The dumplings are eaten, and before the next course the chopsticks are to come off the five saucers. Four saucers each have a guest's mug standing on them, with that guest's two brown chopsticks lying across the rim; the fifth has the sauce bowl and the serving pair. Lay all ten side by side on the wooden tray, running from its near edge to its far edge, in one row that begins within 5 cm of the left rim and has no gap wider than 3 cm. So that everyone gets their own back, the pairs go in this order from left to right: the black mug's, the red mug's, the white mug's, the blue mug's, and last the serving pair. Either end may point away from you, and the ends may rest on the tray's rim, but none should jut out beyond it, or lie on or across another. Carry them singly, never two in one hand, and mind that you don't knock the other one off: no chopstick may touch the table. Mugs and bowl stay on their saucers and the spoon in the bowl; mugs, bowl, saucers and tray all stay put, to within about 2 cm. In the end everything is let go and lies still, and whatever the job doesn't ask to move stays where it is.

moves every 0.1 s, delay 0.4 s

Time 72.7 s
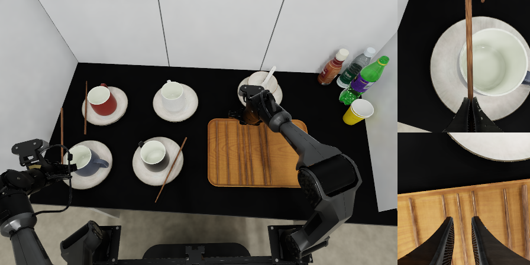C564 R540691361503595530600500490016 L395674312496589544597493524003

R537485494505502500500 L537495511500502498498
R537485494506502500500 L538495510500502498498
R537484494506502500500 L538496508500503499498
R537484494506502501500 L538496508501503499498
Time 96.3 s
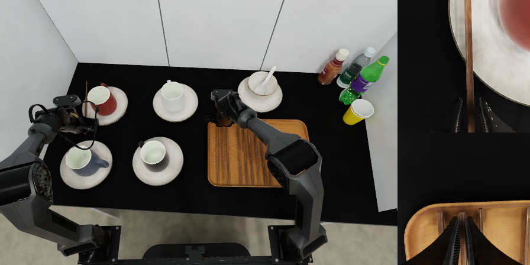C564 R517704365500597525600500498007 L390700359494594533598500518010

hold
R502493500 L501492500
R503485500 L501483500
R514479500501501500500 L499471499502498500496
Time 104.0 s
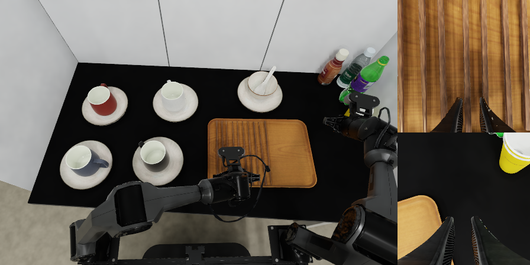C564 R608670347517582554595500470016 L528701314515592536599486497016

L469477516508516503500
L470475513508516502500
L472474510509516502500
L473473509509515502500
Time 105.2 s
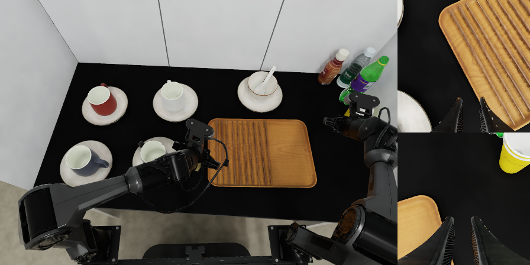C564 R608670347517582554595500470016 L498675325529584546588497452016

hold
hold
hold
hold
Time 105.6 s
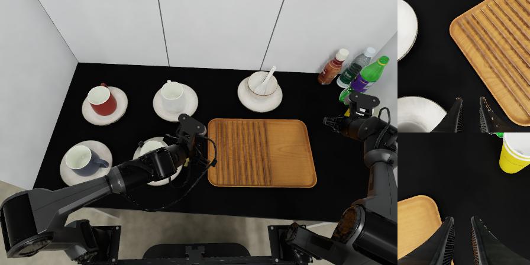C564 R608670347517582554595500470016 L493671327531581549583501445016

hold
hold
hold
hold
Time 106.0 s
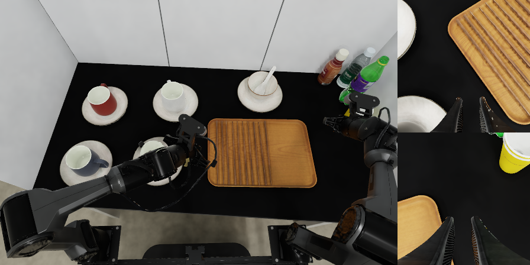C564 R608670347517582554595500470016 L493671327532582548583501444016

hold
hold
hold
hold
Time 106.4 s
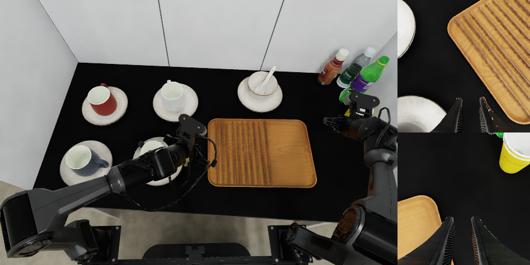C564 R608670347517582554595500470016 L493671327532582548583501444016

hold
hold
hold
hold
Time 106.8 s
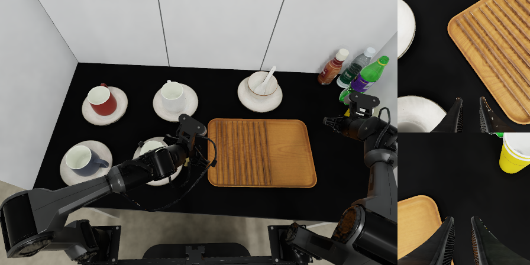C564 R608670347517582554595500470016 L493671327532582548583500444016

hold
hold
hold
hold
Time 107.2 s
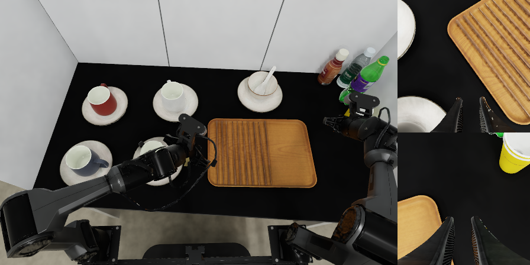C564 R608670347517582554595500470016 L493671327532582548583500444016

done
